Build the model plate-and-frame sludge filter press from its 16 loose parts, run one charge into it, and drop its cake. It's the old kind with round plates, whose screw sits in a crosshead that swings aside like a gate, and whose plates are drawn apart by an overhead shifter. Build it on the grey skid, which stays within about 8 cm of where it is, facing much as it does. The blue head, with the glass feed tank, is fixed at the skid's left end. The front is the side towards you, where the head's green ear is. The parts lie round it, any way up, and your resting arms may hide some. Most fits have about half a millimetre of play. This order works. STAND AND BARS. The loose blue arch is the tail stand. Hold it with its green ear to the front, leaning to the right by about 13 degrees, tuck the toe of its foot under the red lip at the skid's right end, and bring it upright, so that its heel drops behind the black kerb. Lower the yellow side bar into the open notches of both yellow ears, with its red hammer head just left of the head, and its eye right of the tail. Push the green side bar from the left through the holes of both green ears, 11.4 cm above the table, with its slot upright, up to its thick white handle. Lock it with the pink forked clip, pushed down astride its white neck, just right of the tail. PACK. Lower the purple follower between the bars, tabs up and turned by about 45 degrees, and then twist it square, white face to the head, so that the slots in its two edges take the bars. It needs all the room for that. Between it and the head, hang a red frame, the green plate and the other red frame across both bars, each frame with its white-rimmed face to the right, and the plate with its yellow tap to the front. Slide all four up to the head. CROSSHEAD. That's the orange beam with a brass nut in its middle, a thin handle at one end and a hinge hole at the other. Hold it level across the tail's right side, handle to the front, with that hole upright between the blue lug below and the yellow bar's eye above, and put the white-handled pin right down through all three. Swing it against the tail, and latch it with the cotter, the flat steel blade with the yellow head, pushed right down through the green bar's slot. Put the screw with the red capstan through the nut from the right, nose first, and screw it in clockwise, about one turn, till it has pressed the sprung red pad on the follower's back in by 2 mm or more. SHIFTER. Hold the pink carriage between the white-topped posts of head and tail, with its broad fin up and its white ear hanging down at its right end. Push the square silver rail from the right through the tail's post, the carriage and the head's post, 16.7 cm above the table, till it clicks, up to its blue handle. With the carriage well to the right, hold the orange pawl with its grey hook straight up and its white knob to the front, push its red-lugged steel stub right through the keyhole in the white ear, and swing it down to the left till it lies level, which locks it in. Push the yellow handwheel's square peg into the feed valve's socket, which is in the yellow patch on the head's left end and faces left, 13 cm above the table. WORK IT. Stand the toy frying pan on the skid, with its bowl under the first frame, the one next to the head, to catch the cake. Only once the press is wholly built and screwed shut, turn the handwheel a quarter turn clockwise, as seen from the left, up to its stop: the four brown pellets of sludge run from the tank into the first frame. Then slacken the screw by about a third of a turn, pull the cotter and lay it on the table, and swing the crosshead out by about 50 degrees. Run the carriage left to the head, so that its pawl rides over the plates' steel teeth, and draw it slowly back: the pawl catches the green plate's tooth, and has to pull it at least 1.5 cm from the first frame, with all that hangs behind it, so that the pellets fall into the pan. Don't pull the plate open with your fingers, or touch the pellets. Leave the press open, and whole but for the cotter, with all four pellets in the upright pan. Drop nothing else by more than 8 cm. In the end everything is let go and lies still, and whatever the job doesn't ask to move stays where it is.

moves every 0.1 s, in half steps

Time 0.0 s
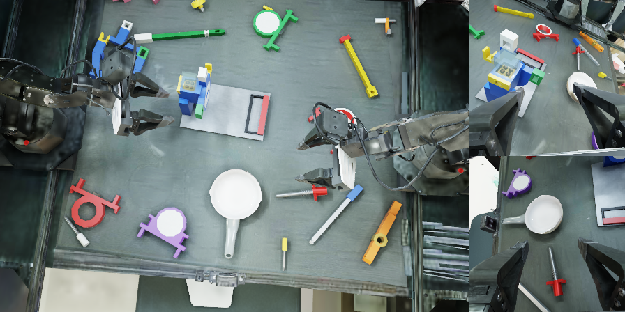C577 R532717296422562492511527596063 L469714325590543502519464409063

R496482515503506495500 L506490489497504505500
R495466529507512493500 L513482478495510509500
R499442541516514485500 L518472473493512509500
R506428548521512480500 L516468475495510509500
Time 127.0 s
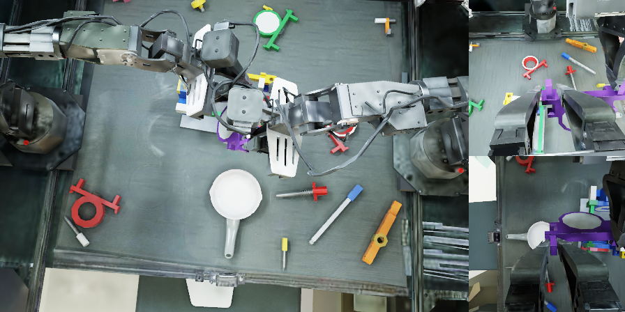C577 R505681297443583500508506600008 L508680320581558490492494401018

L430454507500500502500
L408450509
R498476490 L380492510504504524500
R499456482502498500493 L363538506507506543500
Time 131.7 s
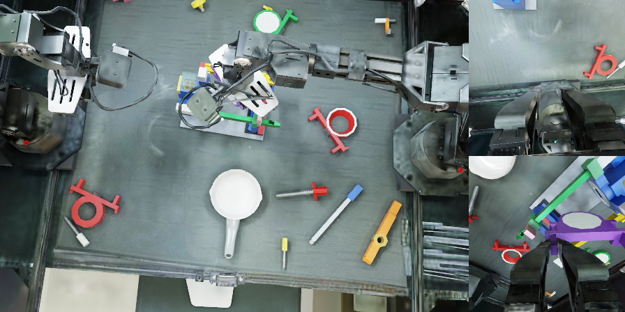C577 R506711327501600500439501579008 L435694325511599500489501401018

R499516506
R499516506
R501518504
R501518506
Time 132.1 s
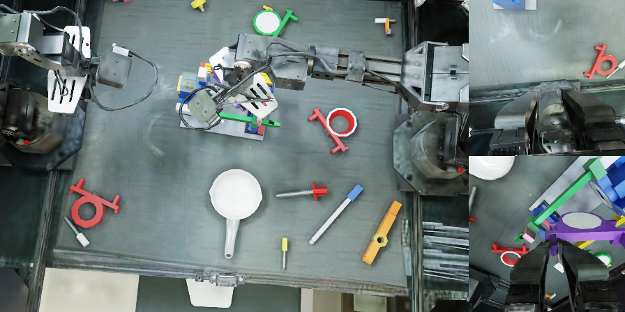C577 R506714327501600500439501579008 L435694325511599500489501401018

R499518506
R499516506
R499516504
R501520506
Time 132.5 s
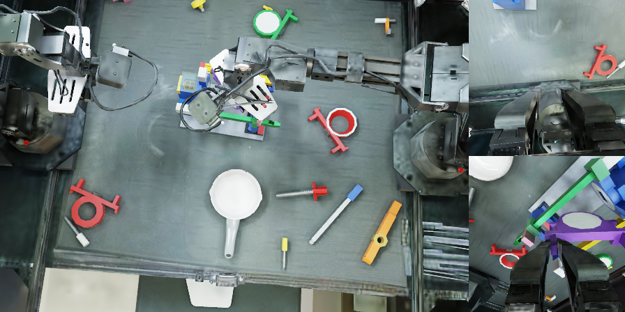C577 R506716327501600500439501579008 L435694325511599500489501401018

R501518506
R499520506
R499518506
R499518504
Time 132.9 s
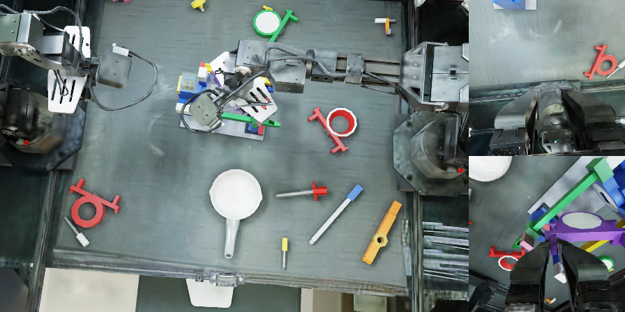C577 R506718327500600500439500579008 L435694325511599500489501401018

R501520504
R501522506
R499520506
R499520504
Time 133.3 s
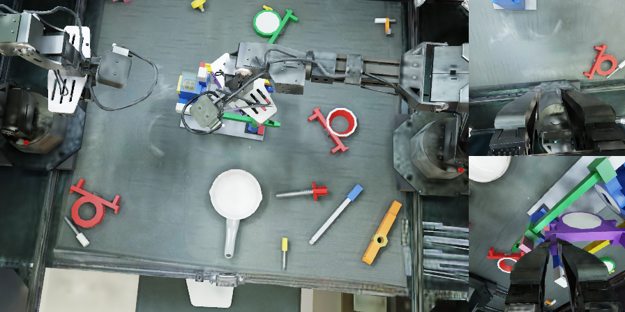C577 R506720327500600500439500579008 L435694325511599500489501401018

R501520504
R501520506
R501520506
R499518504
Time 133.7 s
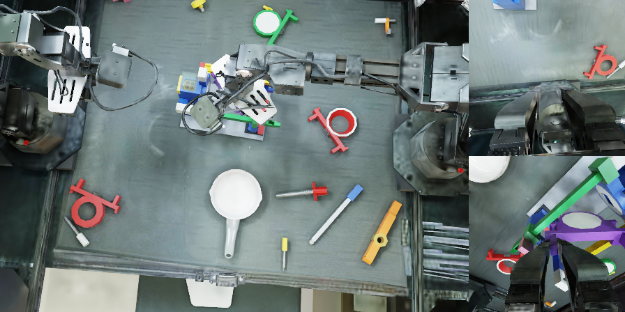C577 R506721327500600500439500579008 L435694325512599500489501401018

R499518506
R499516504500508498493
R496516501500514498493
R494516499499520496493
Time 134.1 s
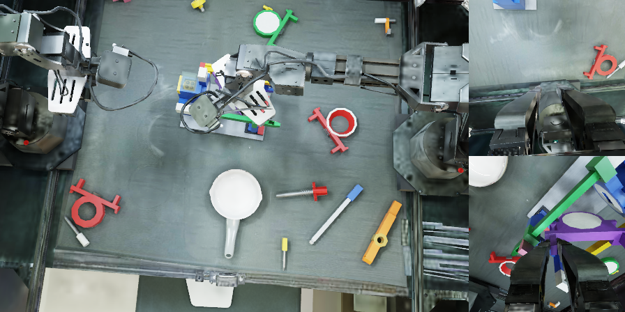C577 R506722327499600500443500582008 L435694325512599500489501401018

R489514498499524496493
R485512496500526498493
R481508495500528500493
R481510495502528500493
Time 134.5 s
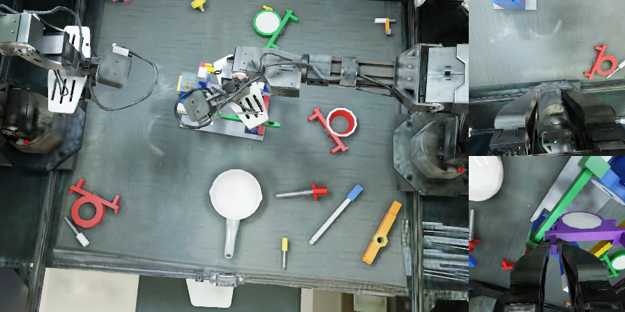C577 R505723326501600500459501591008 L435694325512599500489501401018

R479508497502530500493
R477506496502532500493
R475504494500536500493
R479504495500522500493
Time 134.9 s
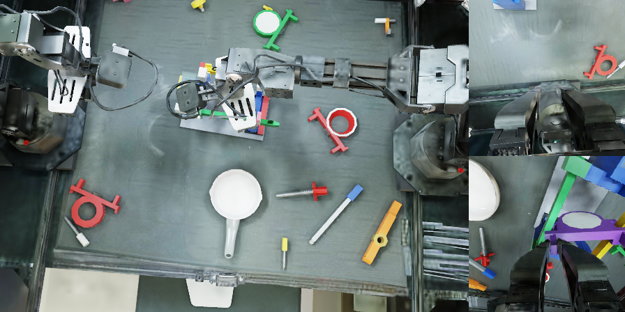C577 R503723326501600500479501598008 L435694325512599500489501401018

R479504495500522500493
R477504496500528502493
R479504495500526502493
R478502500500528502493
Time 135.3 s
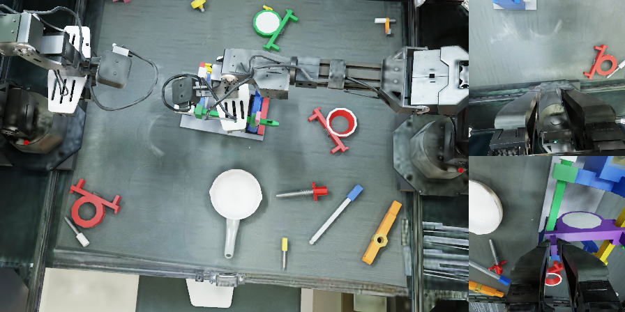C577 R501723326501600499496501600008 L435694325512599500489501401018

R476502500502532500493
R478502502502524500493
R480502501500522500493
R478500502502524502493
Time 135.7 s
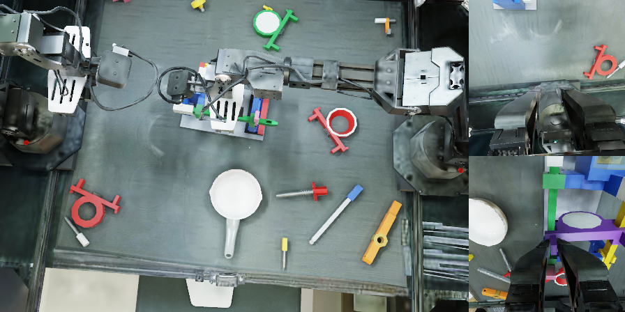C577 R499723325502600499513500599008 L435694325512599500489501401018

R488504502500518502493
R496502501500506502493
R504502499
R512502498
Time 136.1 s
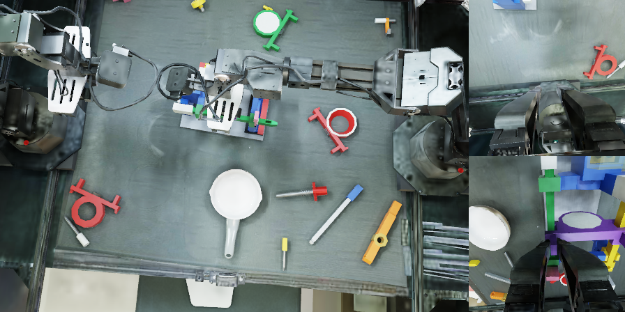C577 R498723325501600499518500598008 L435694325512599500489501401018

R514502500
R514502500
R514502500
R514502498
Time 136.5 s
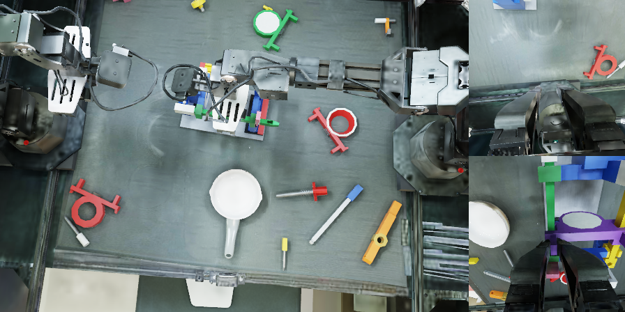C577 R501723325501600499518501598008 L435694325512599500489501401018

R516500499
R516502499
R514502498
R514502500
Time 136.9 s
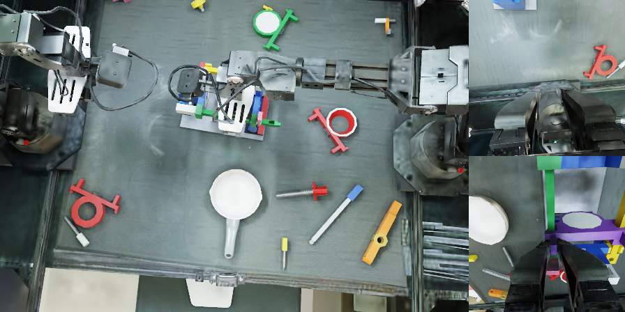C577 R504723324501600499518501598008 L435694325512599500489501401018

R516502499
R514500500
R508502501
hold
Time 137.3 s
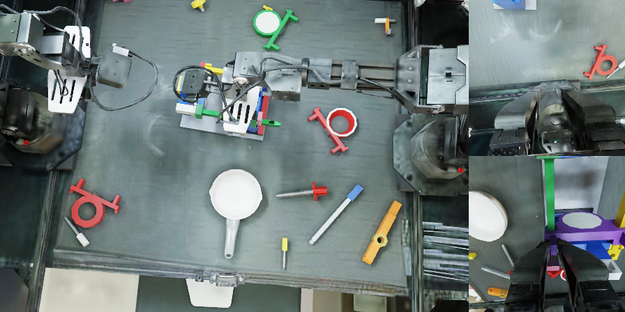C577 R506723324501600499518501598008 L435694325512599500489501401018

hold
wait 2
R498502500502500500519
R500502500502500500519
R498502502500500500515
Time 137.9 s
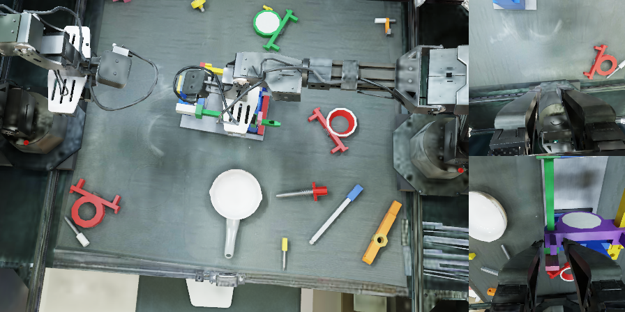C577 R506723324501600500518500598024 L435694325512599500489501401018

hold
hold
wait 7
R500478500
R500454502
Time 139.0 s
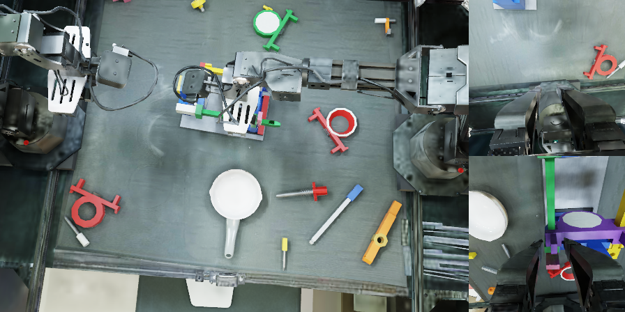C577 R506722324501600499518500598025 L435694325511599500489501401018

R498418498500502500500
R496392501500504502500
R511408504504534499500
R526436508508564497500
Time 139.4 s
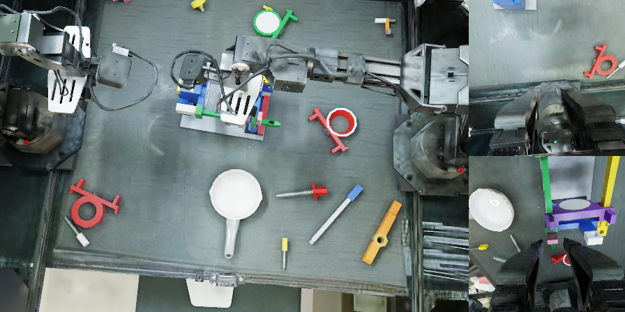C577 R506710324503600499525500597025 L435694325511599500489501401018

R534472511510580496500
R537494514512584496500
R543514513511584494500
R547526515511584494500
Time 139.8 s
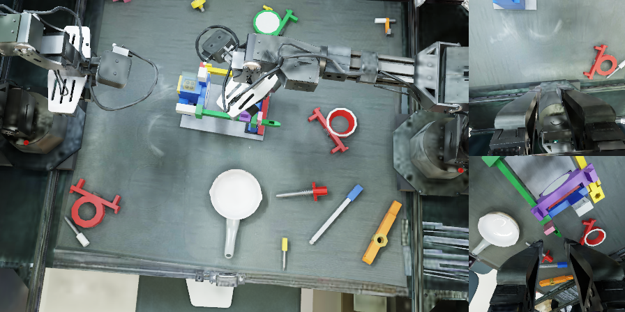C577 R513708325506600503575493566025 L435694325511599500489501401018

R549530516513586496500
R551532516515586495500
R553534516517584495500
R555536515517584495500
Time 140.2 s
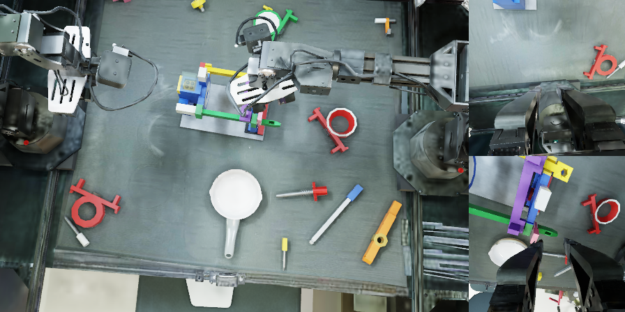C577 R521714326511599506598488517025 L435694325511599500489501401018

R559540515517584495500
R561542514518584497500
R563544514520584497500
R565544514522584496500
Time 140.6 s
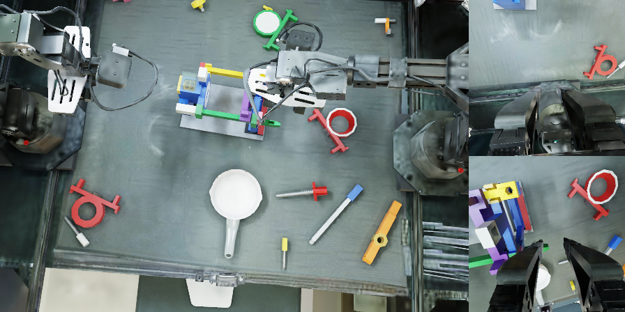C577 R531721328515598509592489463025 L435694325511599500489501401018

R567546513522582498500
R569550511524582498500
R562556510522572498500
R558562509518562497500
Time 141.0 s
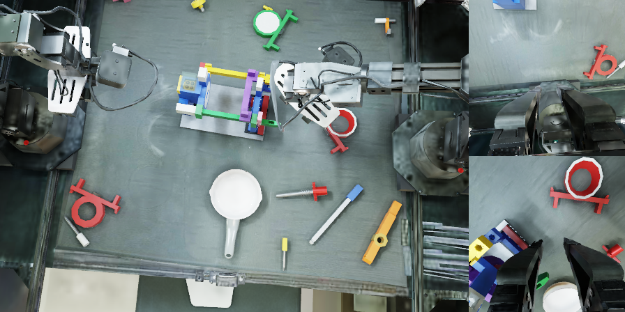C577 R539727329518598512567497425025 L435694325511599500489501401018

R544572507512536496500
R532580509505516495500
R526572510503504495500
R524562512501502494500
